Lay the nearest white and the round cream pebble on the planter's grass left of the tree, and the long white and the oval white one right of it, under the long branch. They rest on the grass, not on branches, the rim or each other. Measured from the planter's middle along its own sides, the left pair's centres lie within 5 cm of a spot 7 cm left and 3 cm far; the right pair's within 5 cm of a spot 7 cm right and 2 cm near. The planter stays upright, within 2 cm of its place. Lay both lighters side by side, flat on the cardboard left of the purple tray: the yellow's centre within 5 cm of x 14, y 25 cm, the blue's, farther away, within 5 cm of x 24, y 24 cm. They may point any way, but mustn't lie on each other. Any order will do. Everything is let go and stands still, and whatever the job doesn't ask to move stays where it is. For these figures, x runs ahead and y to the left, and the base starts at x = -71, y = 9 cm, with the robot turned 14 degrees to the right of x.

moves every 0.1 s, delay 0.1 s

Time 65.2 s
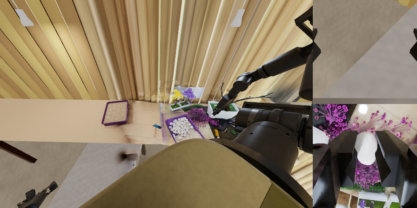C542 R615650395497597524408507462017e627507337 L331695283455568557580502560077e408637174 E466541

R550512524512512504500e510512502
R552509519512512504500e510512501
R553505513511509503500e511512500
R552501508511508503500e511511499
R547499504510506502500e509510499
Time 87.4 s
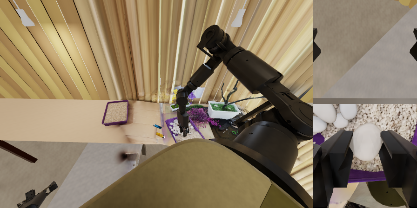C541 R549668362515598487540482410024e565521366 L331695283454568557580502561077e408637174 E466541

R522456502512498503500
R513474502507498502500
R503492502
hold
hold
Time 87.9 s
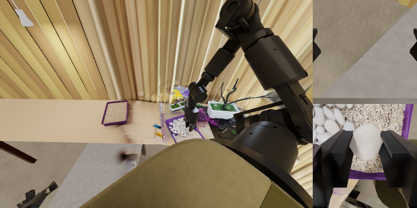C541 R555657363512599498543493410024e570505357 L331695283454568557580502561077e408637174 E466541

hold
R502500504501505501500e505500500
R509499516502518503500e516498500
R519497532505535506500e529497499
R531495547507551509500e541496497
R544494557508561511500e550498494
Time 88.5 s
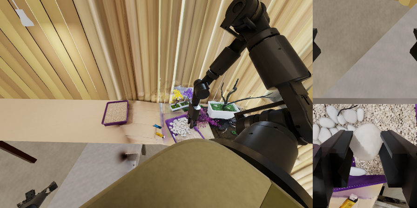C541 R562656375503600500497500400024e581505357 L331695283454568557579502561077e408637174 E466541

R558493564510569513500e556501491
R574492565511572515500e559504488
R589492559512571516500e558507485
R598494549512568515500e554510483
R599496535511560513500e548512483
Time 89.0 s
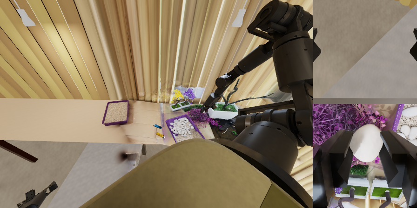C541 R602652408492596526403498478024e607507352 L331695283455568557580502561077e408637174 E466541

R590497522510550511500e539512484
R572499511508538508500e528511487
R544500505505522505500e516507493
R517500501502507502500e506503497
R503500500
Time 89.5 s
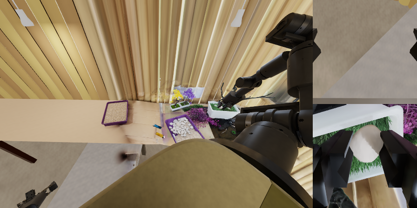C541 R633652414499592540407484533024e622511346 L331695283455568557580502560077e408637174 E466541

hold
hold
hold
R501503505
R502506510
R502507512
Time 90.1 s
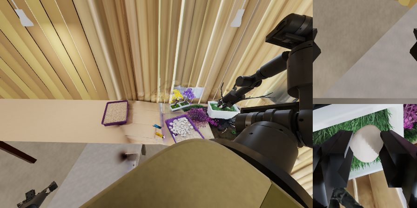C541 R632652418498591541407483534024e622513347 L331695283455568557580502561077e408637174 E466541

R502506509
R502507508
R502509509
R502510510
R502509507
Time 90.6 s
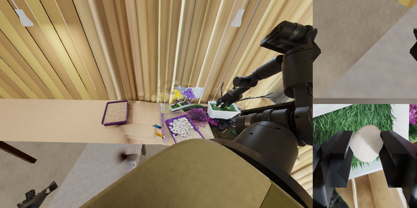C541 R633656423498591541407483534024e623518350 L331695283455568557580502561077e408637174 E466541

R501510505
R501512505
R501513506
R501508503
R501508503
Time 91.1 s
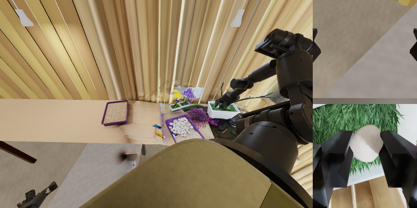C541 R633661426498591541407483534024e623524353 L331695283455568557580502561077e408637174 E466541

R500511505
R500510503
R500507501
R501504501
R501504501
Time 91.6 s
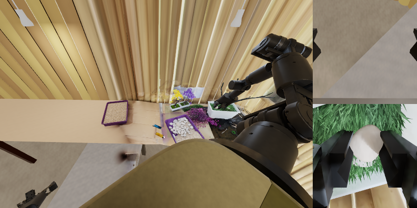C541 R633665428498591541407483534024e622527355 L331695283455568557580502561077e408637174 E466541

R500504501
R500502501500501500515
R501500500500501499515
R501500500500500500512
hold
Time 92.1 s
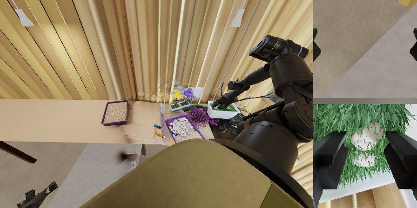C541 R633666428499591541407484534037e622528355 L331695283454568557580502561077e408637174 E466541

hold
hold
hold
R500496498
R500492496
R499477489
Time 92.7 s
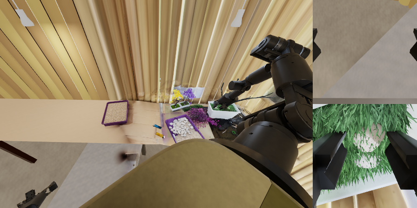C541 R634665427499592540407484534037e622524353 L331695283455568557580502561077e408637174 E466541

R499464483
R497461477501500500495
R497462471501500500495
R497471474
R497479479
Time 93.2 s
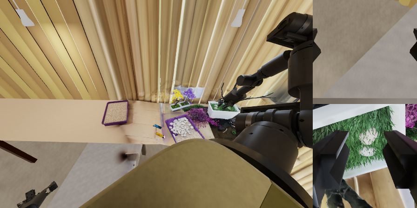C541 R634648414499592540407484534031e622510345 L331695283455568557580502560077e408637174 E466541

R497490489
R499497498
hold
hold
R496497504499499499500e494498504
R483492512498496497500e480494511
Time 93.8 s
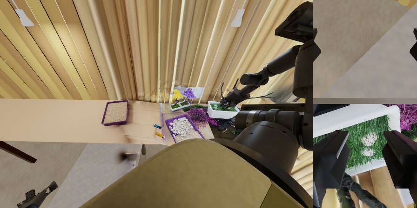C541 R632645411499592540407484534031e617504344 L331695283455568557580502560077e408637174 E466541

R463488521495491495500e462491520
R440490525492486493500e443491529
R415499519488484493500e426497534
R394516503484481492500e414508535
R380534479481479492500e407521532
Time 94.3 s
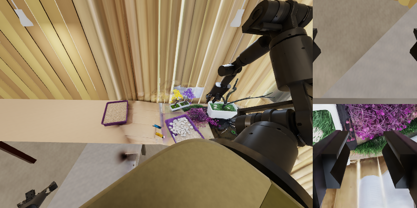C541 R596643420502597525401499512031e589505354 L331695283454568557580502561077e408637174 E466541

R377550451478479493500e406533525
R383559425475480493500e411543517
R400559408475482494500e421548508
R421550403477484495500e435546500
R446536416482489496500e453537496
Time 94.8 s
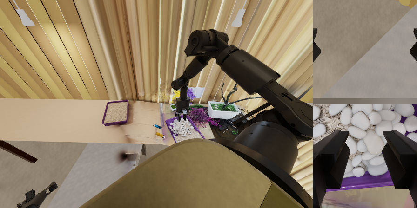C541 R540670380512598485404508475031e549521362 L330695282454568557579502561077e408637174 E466541

R470521446489493497500e472523496
R490508479496497499500e490509498
R498501496
hold
hold
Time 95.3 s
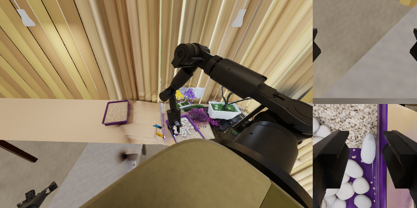C541 R534676366516596476405508469031e539530361 L331695283455568557580502561077e408637174 E466541

hold
R501502503500500500495
R502505505501500500495
R502506505501500500492
R502506505501500500492
R501509504501500500492
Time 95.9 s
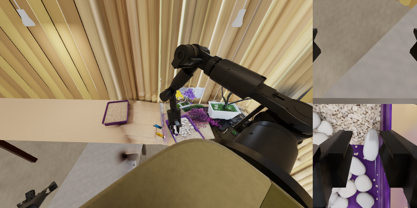C541 R534678368516596478405508469021e539531362 L331695283454568557579502561077e408637174 E466541

R501512501500500500492
R501510500500500500493
R500509500500500500494
R498509500500500500495
R498509499500500500495
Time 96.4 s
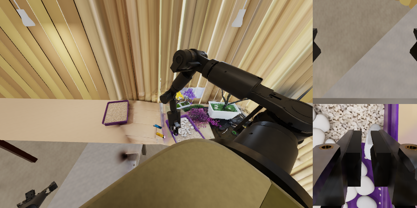C541 R534683369516596478405508469007e538535363 L331695283454568557580502561077e408637174 E466541

R498508499500500500495
R498507499
R498506499
R498505499
R498505500
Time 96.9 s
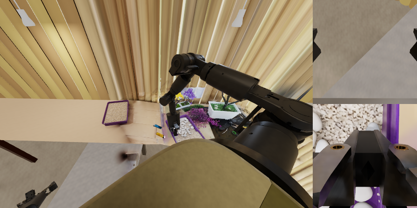C541 R534686368516596478405509469000e537539363 L331695283454568557579502561077e408637174 E466541

R499505500
R499504500
R499503500
R499503500
R500503500
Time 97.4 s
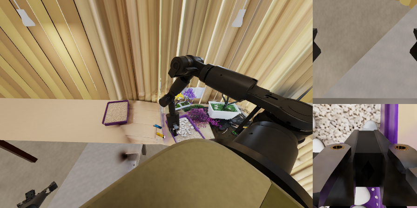C541 R533688368516596478405508469000e536541363 L331695283454568557579502561077e408637174 E466541

R500504499
R500503499
R501502501
R503501501
R503500501
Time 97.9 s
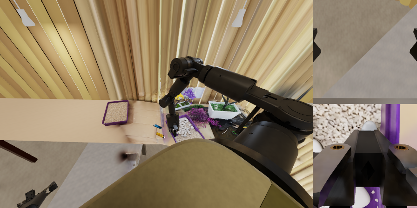C541 R533690368516596478405509469000e536542363 L331695283454568557579502561077e408637174 E466541

R503500502
R503500502
R503500501
R502500501
hold
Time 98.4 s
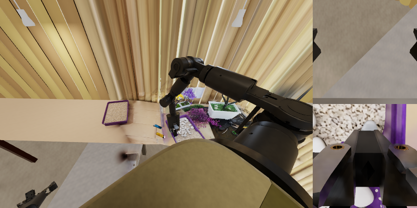C541 R534690369515596478405508469000e537542364 L331695283454568557579502561077e408637174 E466541

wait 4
R500501499
R500502500
hold
R500500500
hold
R500499500
R499498500
hold
R501501500
R503502500
R504501501
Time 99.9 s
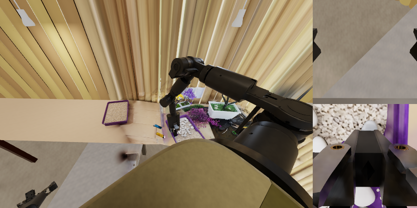C541 R534690370515596478405508469000e538542364 L331695283454568557580502561077e408637174 E466541

R505500501
R506500501
R506500501
R506501501
R506501501
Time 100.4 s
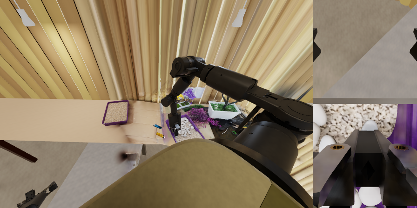C541 R537690371515596478405508469000e539541365 L331695283454568557579502561077e408637174 E466541

R505500500
R504499500
R503498500
R502499500
R500495500
